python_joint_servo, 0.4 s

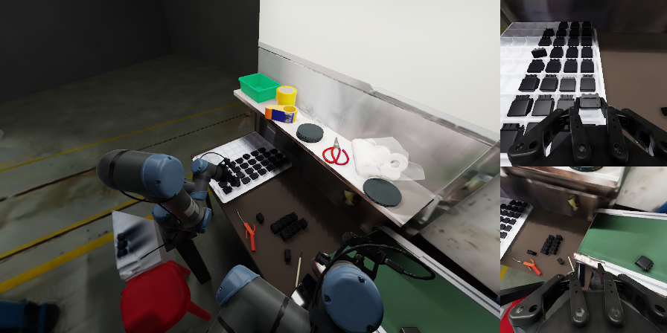R joints -66 -52 -118 -68 85 5, 380 -303 391, 51 12 -85, 28 -96 3, 40. L joints -43 -77 -161 -2 63 36, 402 364 92, 64 2 -77, 5 -100 1, 44. Camera 74 -312 972, 37 59 -71, 85 -53 0
right.servo_j([-1.151, -0.902, -2.064, -1.193, 1.476, 0.090])
right.gripper.move(0.040)
left.servo_j([-0.749, -1.342, -2.801, -0.038, 1.102, 0.627])
left.gripper.move(0.044)

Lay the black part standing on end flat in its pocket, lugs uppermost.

right.servo_j([-0.879, -0.879, -2.312, -0.729, 1.545, -0.274])
left.servo_j([-0.791, -1.202, -2.571, -0.674, 1.095, 0.421])
left.gripper.move(0.004)
